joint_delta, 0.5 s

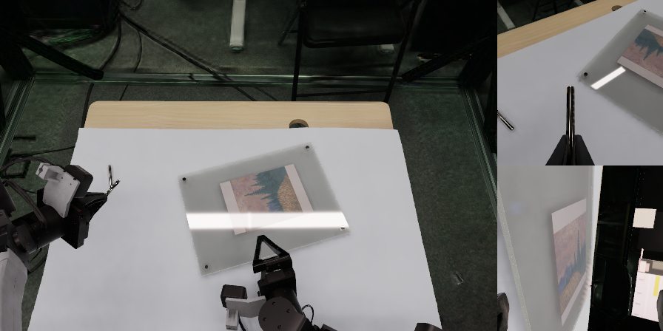R joints 58 80 7 48 39 -74, 241 -41 71, 91 27 -33, 31 10 95, 98. L joints 29 73 49 -32 49 47, 321 262 169, 69 -49 -54, -57 -82 3, 5. Camera -4 -15 849, 50 1 -86, 0 -100 -1

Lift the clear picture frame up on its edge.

R486596506592493492500 L500500500501500500496
